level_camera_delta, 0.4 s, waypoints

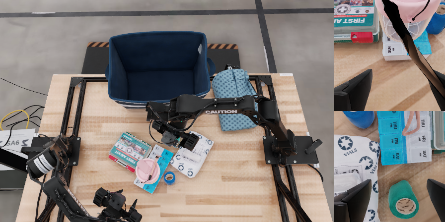R 9 901 296, -17 96 -21, -84 -4 54, 59. L -155 918 89, 37 70 61, 85 1 -52, 58. Camera 1015, -1 90 43, 100 1 0

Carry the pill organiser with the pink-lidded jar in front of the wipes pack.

R490506500502498498499 L503508492499498502499
